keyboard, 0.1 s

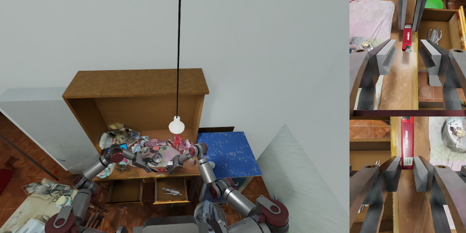R -51 1149 528, -48 87 6, 0 -7 100, 17. L -130 1104 525, 63 77 2, 8 -3 -100, 35. Camera 1200, 0 73 68, 100 -1 0

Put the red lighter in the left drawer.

R> x7
